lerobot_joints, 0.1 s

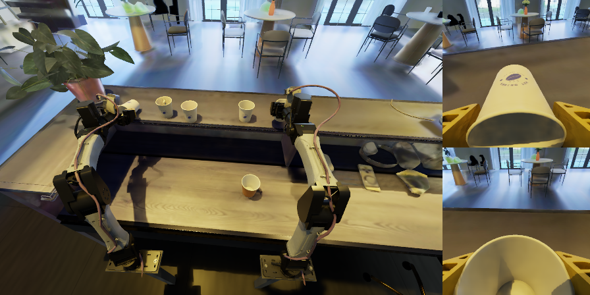R joints 1 104 106 -16 0 0, 558 -298 388, 97 2 -22, 2 -100 0, 68. L joints 22 108 100 -6 36 9, 550 427 342, 95 -25 -19, -26 -97 -1, 68. Camera -125 -44 857, 66 2 -75, 4 -100 1
{"right_j1.pos": 1.4, "right_j2.pos": 103.7, "right_j3.pos": 106.4, "right_j4.pos": -15.5, "right_j5.pos": -0.2, "right_j6.pos": -0.1, "right_grip.pos": 72, "left_j1.pos": 22.1, "left_j2.pos": 107.8, "left_j3.pos": 100.2, "left_j4.pos": -5.7, "left_j5.pos": 36.1, "left_j6.pos": 8.6, "left_grip.pos": 72}

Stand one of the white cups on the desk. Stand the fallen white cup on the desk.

{"right_j1.pos": 1.5, "right_j2.pos": 102.6, "right_j3.pos": 109.0, "right_j4.pos": -20.2, "right_j5.pos": 0.0, "right_j6.pos": -0.1, "right_grip.pos": 67, "left_j1.pos": 22.9, "left_j2.pos": 105.6, "left_j3.pos": 104.9, "left_j4.pos": -13.1, "left_j5.pos": 36.4, "left_j6.pos": 8.9, "left_grip.pos": 66}
